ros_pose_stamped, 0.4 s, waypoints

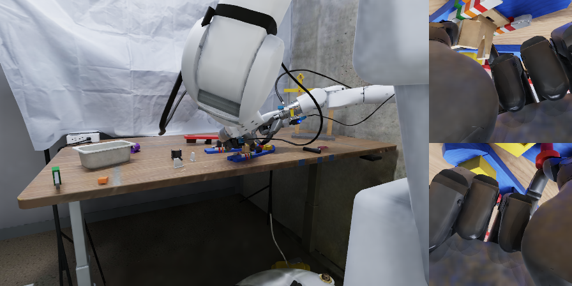R 438 -17 41, -9 24 -97, -92 -40 -1, 0, tips -60 -160 214, -61 -166 213, -31 -144 124, -10 -148 122, 4 -150 111. L 406 64 35, 18 -58 -80, 95 30 0, 32, tips -51 141 226, -51 185 228, -23 143 133, -3 147 129, 11 154 117. Camera -321 512 228, 90 -39 -20, -40 -92 0
right_pose: {position: {x: 0.4377, y: -0.0170, z: 0.0410}, orientation: {x: -0.830, y: 0.542, z: 0.105, w: 0.075}}
right_gripper: {position: 0.0000}
right_thumb: {thumb_x: -0.0603, thumb_y: -0.1604, thumb_z: 0.2136}
right_index: {index_x: -0.0612, index_y: -0.1656, index_z: 0.2132}
right_middle: {middle_x: -0.0313, middle_y: -0.1437, middle_z: 0.1240}
right_ring: {ring_x: -0.0099, ring_y: -0.1479, ring_z: 0.1217}
right_little: {little_x: 0.0043, little_y: -0.1498, little_z: 0.1106}
left_pose: {position: {x: 0.4061, y: 0.0641, z: 0.0347}, orientation: {x: 0.562, y: 0.764, z: -0.189, w: 0.255}}
left_gripper: {position: 0.0325}
left_thumb: {thumb_x: -0.0513, thumb_y: 0.1406, thumb_z: 0.2263}
left_index: {index_x: -0.0512, index_y: 0.1847, index_z: 0.2277}
left_middle: {middle_x: -0.0227, middle_y: 0.1430, middle_z: 0.1328}
left_ring: {ring_x: -0.0035, ring_y: 0.1469, ring_z: 0.1290}
left_little: {little_x: 0.0107, little_y: 0.1541, little_z: 0.1171}

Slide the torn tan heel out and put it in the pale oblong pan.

right_pose: {position: {x: 0.4365, y: -0.0178, z: 0.0391}, orientation: {x: -0.830, y: 0.543, z: 0.107, w: 0.072}}
right_thumb: {thumb_x: -0.0604, thumb_y: -0.1603, thumb_z: 0.2137}
right_index: {index_x: -0.0612, index_y: -0.1655, index_z: 0.2132}
left_pose: {position: {x: 0.4007, y: 0.0827, z: 0.0350}, orientation: {x: 0.561, y: 0.764, z: -0.189, w: 0.255}}
left_gripper: {position: 0.0000}
left_thumb: {thumb_x: -0.0513, thumb_y: 0.1405, thumb_z: 0.2263}
left_index: {index_x: -0.0511, index_y: 0.1846, index_z: 0.2277}
